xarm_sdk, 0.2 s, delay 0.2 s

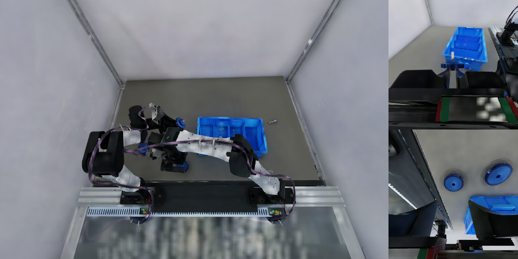R 142 107 87, -2 8 -100, 99 -10 -3, 83. L 326 137 143, 18 -98 -7, -98 -18 -1, 12. Camera -103 19 855, 48 4 -87, 0 -100 -4
right.set_servo_cartesian([141.7, 107.2, 87.1, -178.5, -4.6, 84.0])
right.set_gripper_position(837)
left.set_servo_cartesian([326.0, 137.3, 142.7, -174.2, -86.2, -85.3])
left.set_gripper_position(117)

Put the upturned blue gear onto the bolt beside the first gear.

right.set_servo_cartesian([146.2, 117.5, 72.1, -179.9, -0.6, 91.1])
right.set_gripper_position(847)
left.set_servo_cartesian([326.2, 137.3, 142.8, -173.1, -86.2, -86.3])
left.set_gripper_position(0)
